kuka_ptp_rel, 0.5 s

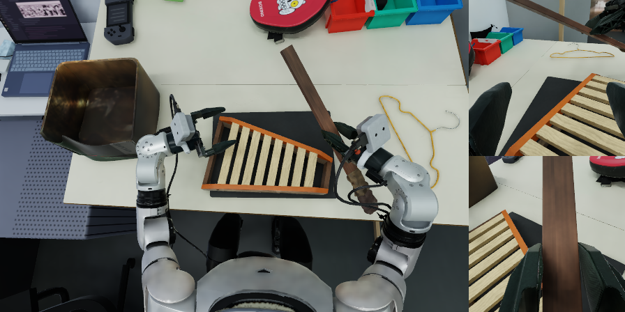R joints -19 -37 -19 -25 33 69 41, 331 -154 176, 70 62 -35, 61 -78 -16, 28. L joints -29 32 1 7 -25 19 -71, 338 78 186, 34 -94 -5, -94 -34 -2, 74. Camera 141 10 701, 24 9 -97, 2 -100 -9

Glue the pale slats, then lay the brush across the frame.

R: PTP_REL {A1 -27.80, A2 4.72, A3 19.71, A4 18.11, A5 3.43, A6 -7.93, A7 16.73}
R: GRIP(12.0)
L: PTP_REL {A1 2.81, A2 -7.49, A3 1.01, A4 0.61, A5 -6.84, A6 -1.41, A7 -2.48}
L: GRIP(72.2)
